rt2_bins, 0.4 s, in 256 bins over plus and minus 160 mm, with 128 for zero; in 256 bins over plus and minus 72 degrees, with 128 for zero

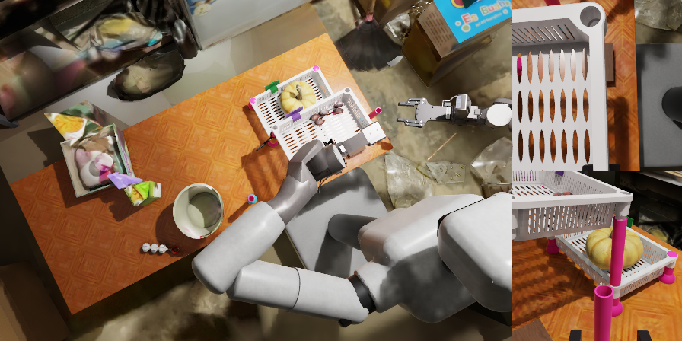R 323 -233 165, 55 79 -26, 82 -57 0, 44. L 299 29 235, 0 -42 -91, -100 -1 0, 12. Camera 280 312 1258, 8 -4 -100, -46 -89 0

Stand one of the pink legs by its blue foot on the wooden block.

0 128 128 128 128 128 128 94 127 128 124 128 127 128 255
